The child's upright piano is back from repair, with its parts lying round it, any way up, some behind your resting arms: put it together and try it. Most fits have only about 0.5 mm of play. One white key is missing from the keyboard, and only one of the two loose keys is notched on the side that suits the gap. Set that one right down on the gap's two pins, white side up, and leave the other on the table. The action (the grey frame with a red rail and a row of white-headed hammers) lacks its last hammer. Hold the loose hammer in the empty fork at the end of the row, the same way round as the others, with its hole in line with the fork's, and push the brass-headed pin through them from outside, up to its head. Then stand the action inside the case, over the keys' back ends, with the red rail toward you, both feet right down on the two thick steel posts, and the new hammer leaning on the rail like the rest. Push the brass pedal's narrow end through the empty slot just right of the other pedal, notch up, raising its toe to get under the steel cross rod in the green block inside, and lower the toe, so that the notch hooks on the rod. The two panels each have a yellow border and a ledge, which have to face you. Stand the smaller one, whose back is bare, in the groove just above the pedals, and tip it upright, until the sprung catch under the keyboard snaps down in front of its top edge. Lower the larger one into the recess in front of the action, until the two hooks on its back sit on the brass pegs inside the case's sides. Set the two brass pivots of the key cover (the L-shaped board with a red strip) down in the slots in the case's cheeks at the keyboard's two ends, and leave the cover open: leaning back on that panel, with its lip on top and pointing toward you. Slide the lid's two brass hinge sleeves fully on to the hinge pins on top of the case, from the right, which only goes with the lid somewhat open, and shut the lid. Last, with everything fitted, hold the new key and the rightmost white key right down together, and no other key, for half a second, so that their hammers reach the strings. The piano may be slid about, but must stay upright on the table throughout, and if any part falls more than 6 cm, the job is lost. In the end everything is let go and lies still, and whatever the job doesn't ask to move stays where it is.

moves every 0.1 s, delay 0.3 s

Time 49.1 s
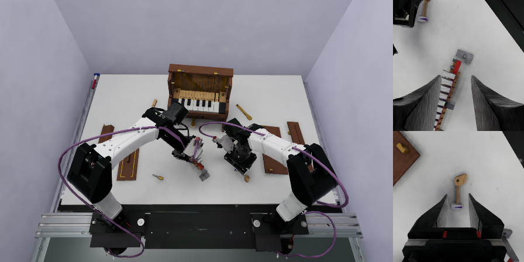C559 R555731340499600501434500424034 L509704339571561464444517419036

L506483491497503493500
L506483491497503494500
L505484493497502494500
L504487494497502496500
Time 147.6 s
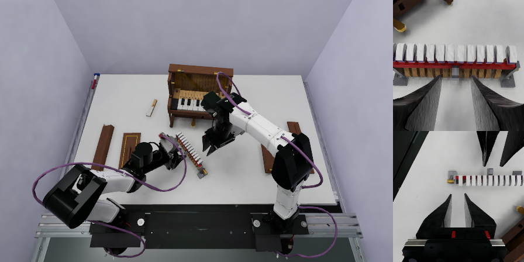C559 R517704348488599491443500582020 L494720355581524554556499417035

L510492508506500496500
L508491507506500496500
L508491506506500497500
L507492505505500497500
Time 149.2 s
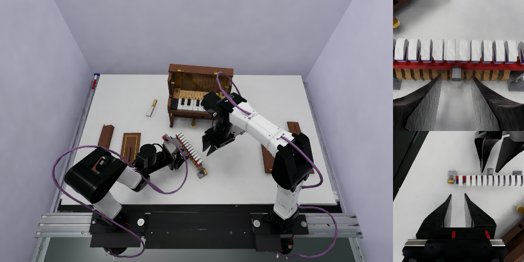C559 R517704348488599491443500582020 L497726357581522554556499417035

L501498502
L500498501
hold
hold
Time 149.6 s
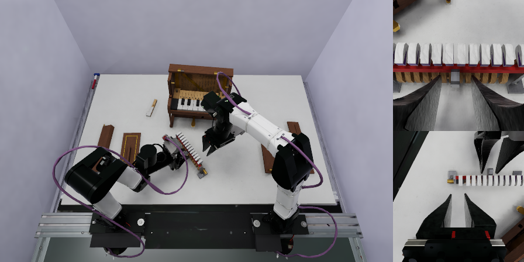C559 R517704348488599491443500582020 L498725358581521554556500417035

hold
R501500501 L500500500500500500464
R502500502 L500500500500500500464
R507500505500502500500 L500499500500500500477
R511500508500504500500 L500498500500500500491
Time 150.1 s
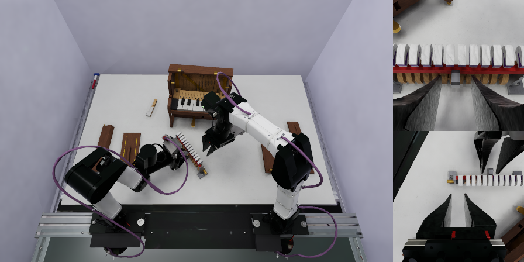C559 R517704348488599491443500582020 L498725358581521555556500417029

R521500514500508500500 L500494500500500500491
R528500518500511500500 L500491500500500500491
R534499522501513500500 L500484500
R536498525501514500500 L501478501
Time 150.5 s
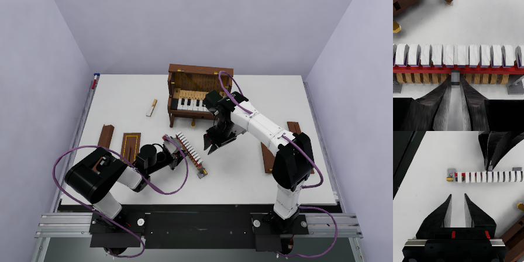C559 R519704350488599492445500584020 L498725358581521555556500417010

R532499523501512500500 L502475502
R532500523501512500500 L504468504502497498491
R533501522500513500500 L506464506503495497491
R535501523500513500500 L506461506503493497491
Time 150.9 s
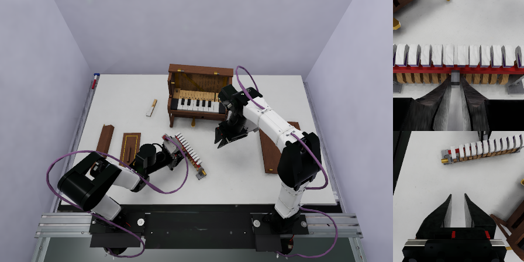C559 R530704357487599494458500591020 L497724356581524554556499417010

R537501524500514500500 L507456507503489496491
R537501525500514500500 L507455508502484496491
R527501520500511500500 L505460508501484496491
R521501518500508500500 L504458509501480496491
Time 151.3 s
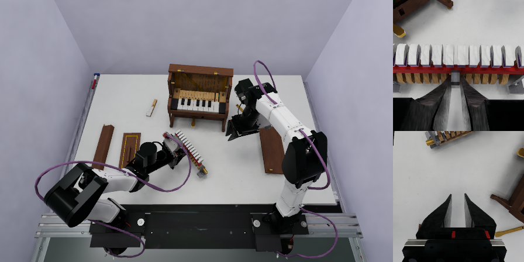C559 R541704365486599496473500596020 L498717356579524557558501419010

R516501516500507500500 L502456511501476495491
R511501514500505500500 L503450512501472495491
R507504511499503500500 L503442513502470494491
R504505508 L500439520503467493491
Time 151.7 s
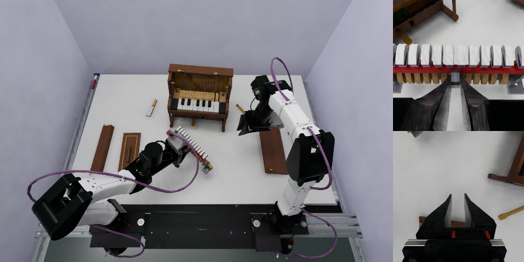C559 R551703370486599499485499599020 L501709355572524566567502426010

R501506506 L496439526503465493491
R500505505 L494445533502465494491
R500505505 L494453537501467495491
R500505505 L493467531500473497491
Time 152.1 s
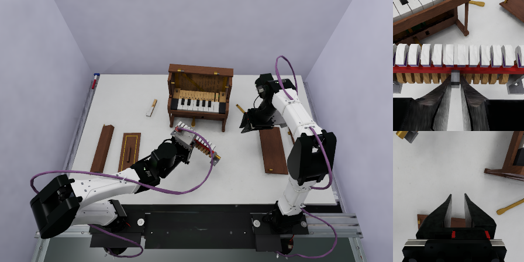C559 R554703372485599500488498599020 L505695357556522580581503442010

R500505505 L493468529500475497491
R500504504 L494465529501475496491
R500503502 L496466526501478496491
L497464527502478495491
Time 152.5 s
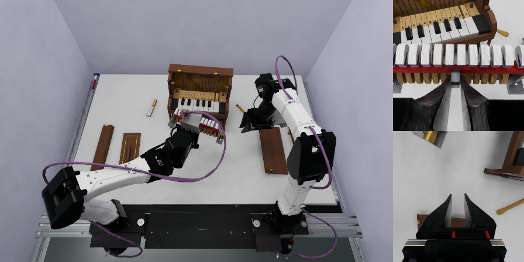C559 R554703373485599500488498599020 L506683366534519592594503465010

L494466526501478496491
L495472528501480497491
L493479528501483497491
L490492528501487498491
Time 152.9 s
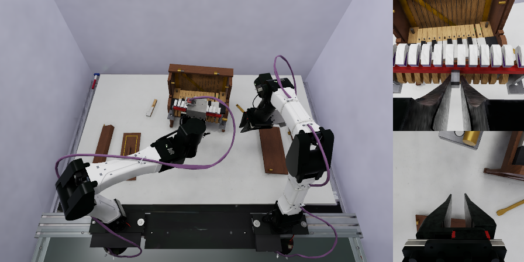C559 R554704374486599499489499599020 L507674373517518597598502482010

L489499529501490498491
L490499523501492498491
L493496521502494497491
L497490519503496495491
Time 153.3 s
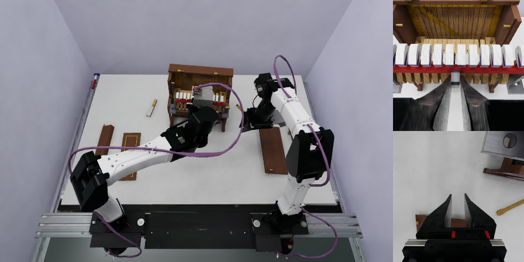C559 R554704374486599499489499599020 L509670380506518598600502493010

L498487521504496494491
L499487519504497494491
L499487518504498494491
L500486517504498494491
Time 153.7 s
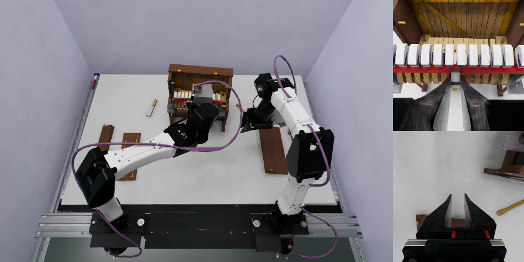C559 R554704374486599499489500599020 L507675384502520598600505497010

L501485517504498494491
L501485517505498494491
L500486516505498495491
L499485514505499495491
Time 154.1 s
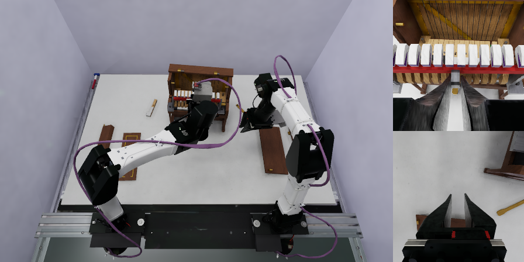C559 R554704374486599499489500599020 L507676387501521598600505498010

L499485513504499495491
L499484511504498495491
L499485510504498495491
L499485509504498495491
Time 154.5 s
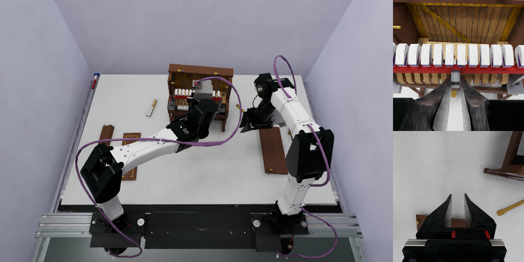C559 R554704374486599499489500599020 L508676389502520598600504498010

L499484509504498495491
L498484508504498496491
L499488505503499497491
L500494502
